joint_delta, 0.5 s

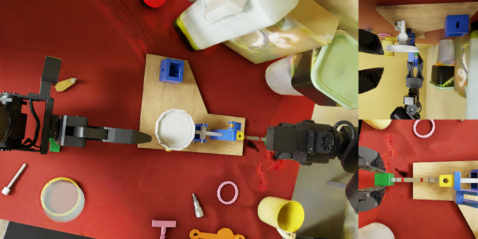R joints 62 -159 -35 -93 -52 29 42, 494 -204 90, 2 -9 -100, 98 21 0, 24. L joints -57 57 -93 -74 125 41 -55, 405 118 119, 20 -98 0, 1 1 100, 23. Camera 366 336 868, 12 -35 -93, 28 -89 37

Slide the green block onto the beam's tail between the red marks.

R506507484498509507505476 L500500500500500500500501
